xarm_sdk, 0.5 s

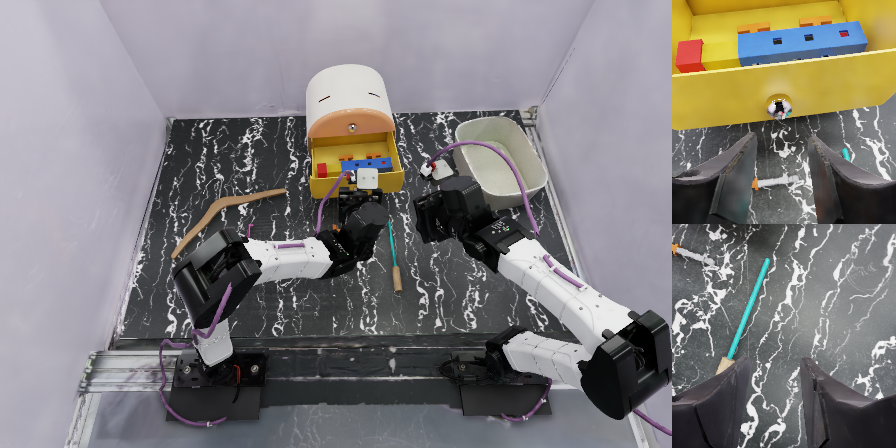R 285 -156 161, 70 30 -65, 40 -92 0, 38. L 356 -8 150, 97 -4 -23, -5 -100 -2, 40. Camera -178 25 951, 50 2 -86, 0 -100 -3
right.set_servo_cartesian([284.6, -156.2, 160.9, -180.0, -49.3, 23.4])
right.set_gripper_position(353)
left.set_servo_cartesian([355.8, -8.1, 150.4, -174.6, -76.8, -7.9])
left.set_gripper_position(371)

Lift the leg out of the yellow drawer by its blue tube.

right.set_servo_cartesian([336.0, -110.9, 200.0, -178.5, -52.2, 42.0])
right.set_gripper_position(410)
left.set_servo_cartesian([331.0, 60.6, 166.5, -174.3, -71.8, -8.9])
left.set_gripper_position(376)
